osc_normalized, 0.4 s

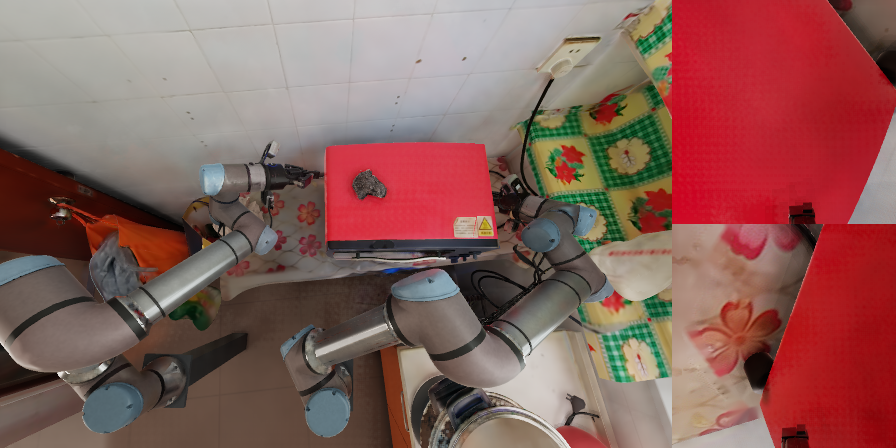R 645 -761 143, 52 54 -66, -32 84 44, 0. L 656 -224 239, 31 -82 -49, 67 55 -49, 0. Camera 303 -291 976, 26 0 -97, 2 -100 1

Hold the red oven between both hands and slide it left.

[-0.001, 0.027, -0.030, 0.014, 0.001, 0.007, 0.99, 0.009, -0.020, -0.007, 0.000, 0.000, 0.000, 1.00]
